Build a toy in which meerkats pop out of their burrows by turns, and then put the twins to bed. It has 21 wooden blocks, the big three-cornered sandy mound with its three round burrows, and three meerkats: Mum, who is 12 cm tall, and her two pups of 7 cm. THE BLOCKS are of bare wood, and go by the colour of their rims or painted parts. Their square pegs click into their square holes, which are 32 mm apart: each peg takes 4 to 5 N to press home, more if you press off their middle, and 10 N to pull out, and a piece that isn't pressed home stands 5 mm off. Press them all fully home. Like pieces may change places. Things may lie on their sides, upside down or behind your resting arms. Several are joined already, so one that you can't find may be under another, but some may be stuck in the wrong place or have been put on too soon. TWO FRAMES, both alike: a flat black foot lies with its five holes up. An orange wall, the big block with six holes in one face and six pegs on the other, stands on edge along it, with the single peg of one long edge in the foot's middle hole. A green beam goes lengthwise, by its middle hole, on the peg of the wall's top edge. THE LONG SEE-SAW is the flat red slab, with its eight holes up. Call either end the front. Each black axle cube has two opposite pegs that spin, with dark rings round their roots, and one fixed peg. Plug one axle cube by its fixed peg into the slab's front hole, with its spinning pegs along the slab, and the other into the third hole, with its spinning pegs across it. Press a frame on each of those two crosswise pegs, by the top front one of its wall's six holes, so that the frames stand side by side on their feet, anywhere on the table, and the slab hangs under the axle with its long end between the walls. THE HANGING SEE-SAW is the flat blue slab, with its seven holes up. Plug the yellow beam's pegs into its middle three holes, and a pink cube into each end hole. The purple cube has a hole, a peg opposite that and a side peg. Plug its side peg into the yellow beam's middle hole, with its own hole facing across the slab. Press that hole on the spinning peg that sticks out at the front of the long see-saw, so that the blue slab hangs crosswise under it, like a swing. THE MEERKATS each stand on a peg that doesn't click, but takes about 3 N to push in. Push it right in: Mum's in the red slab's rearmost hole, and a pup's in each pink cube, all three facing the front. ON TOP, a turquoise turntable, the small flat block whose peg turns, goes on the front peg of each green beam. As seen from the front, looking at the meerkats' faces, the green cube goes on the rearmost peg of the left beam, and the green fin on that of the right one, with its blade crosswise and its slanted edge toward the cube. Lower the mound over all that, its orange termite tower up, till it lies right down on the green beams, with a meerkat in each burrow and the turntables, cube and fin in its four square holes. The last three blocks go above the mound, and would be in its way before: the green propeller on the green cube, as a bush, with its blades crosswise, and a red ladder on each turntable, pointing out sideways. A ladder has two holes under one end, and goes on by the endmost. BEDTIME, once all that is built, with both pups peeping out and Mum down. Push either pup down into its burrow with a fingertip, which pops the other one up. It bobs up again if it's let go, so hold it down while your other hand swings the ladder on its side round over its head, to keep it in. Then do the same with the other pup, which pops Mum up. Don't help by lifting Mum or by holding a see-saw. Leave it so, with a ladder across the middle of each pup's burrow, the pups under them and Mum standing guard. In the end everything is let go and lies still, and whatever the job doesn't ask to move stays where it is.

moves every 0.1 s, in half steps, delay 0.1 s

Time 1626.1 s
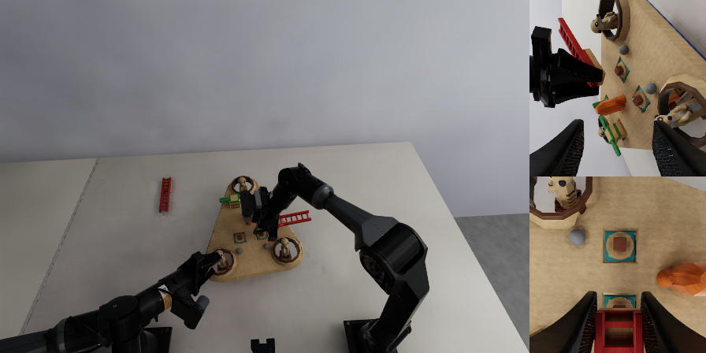C553 R493682344456590493483500598031 L468668313559550563459586470050

R492518504 L501506498
R492516504 L501506498
R492512504 L503504500
R493506503
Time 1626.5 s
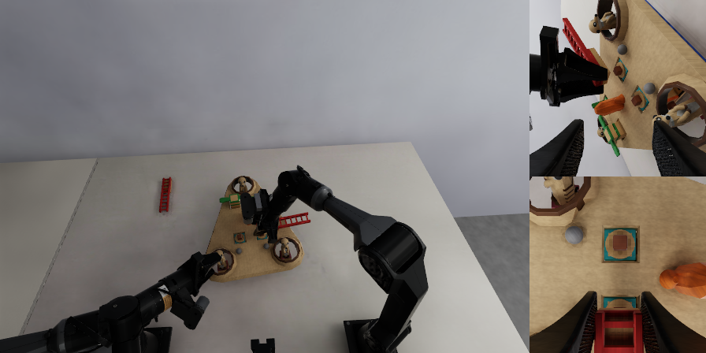C553 R493685344456590493482499598031 L468669313559551563458586470050

R493502503
R493502503
R495500504
R495500504
R495500504
R495500504
R495502504
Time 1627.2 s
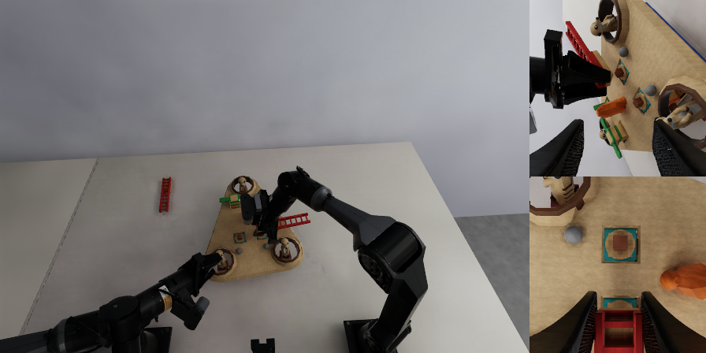C553 R492686344456590493482499598031 L468668313560550563458586471050

R496500502
hold
hold
hold
